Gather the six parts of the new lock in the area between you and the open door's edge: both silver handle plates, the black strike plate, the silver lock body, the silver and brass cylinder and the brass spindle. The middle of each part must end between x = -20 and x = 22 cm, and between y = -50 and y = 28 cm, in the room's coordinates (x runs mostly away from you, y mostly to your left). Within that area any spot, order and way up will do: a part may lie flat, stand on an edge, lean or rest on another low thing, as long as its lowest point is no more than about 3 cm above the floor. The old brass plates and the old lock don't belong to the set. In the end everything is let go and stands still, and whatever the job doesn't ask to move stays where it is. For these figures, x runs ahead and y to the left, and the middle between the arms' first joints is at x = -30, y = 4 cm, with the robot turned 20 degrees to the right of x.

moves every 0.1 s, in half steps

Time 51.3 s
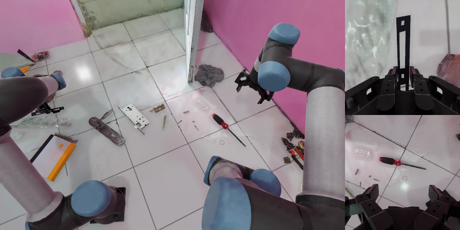C559 R576664366498600499578501437085 L321737397500600499474501597021

L589472533500510500490
L651456550502516500490
L713440559502522500490
L772426560502528500490
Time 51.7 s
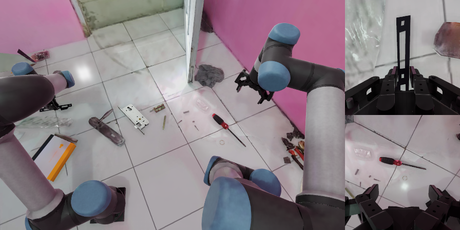C559 R576664366498600499578501437085 L333734401500600499479501598021

L726438546502522500490
L761434531502526500490
L696450516502520500490
L741444501500526500490
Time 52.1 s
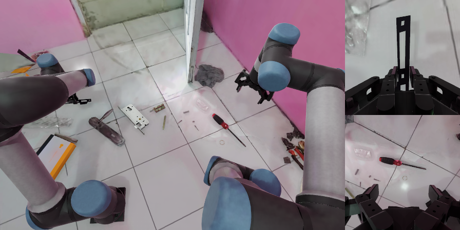C559 R576664366498600499578501437085 L362726406500600500489500599021

L785438477500530500490
L737450475500526500490
L771446448502530500490
L699462454502524500490
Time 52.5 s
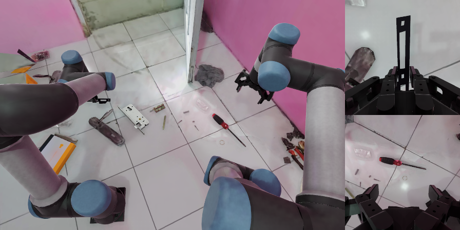C559 R576664366498600499578501437085 L396720404500600499502501600021

L729460423502528500490
L750460391502534500490
L703468403500528500490
L715472374500532500490
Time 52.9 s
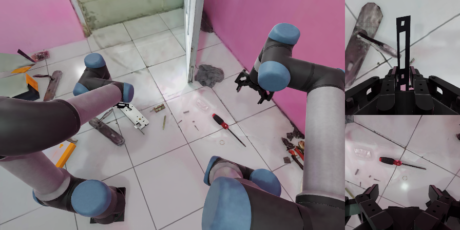C559 R576664366498600499578501437085 L420716395500600500512500599021

L707478351500534500490
L661484377500528500490
L655488357500530500490
L640496348500532500490
